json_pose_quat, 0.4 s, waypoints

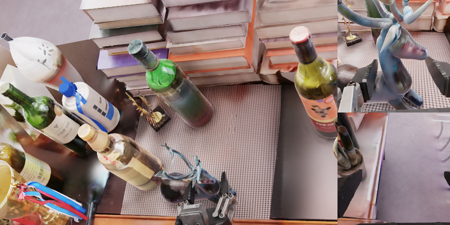R 409 -226 151, 78 9 -62, 14 -99 4, 100. L 386 159 74, 92 25 -31, 26 -96 0, 61. Camera 155 -212 859, 37 50 -78, 22 -87 -45
{"right": {"position": [0.409, -0.226, 0.151], "rotation": [0.014, -0.897, -0.069, -0.435], "gripper": 0.100}, "left": {"position": [0.386, 0.159, 0.074], "rotation": [0.078, -0.802, -0.109, -0.582], "gripper": 0.061}}

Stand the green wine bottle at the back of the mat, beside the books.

{"left": {"position": [0.341, 0.149, 0.091], "gripper": 0.062}}
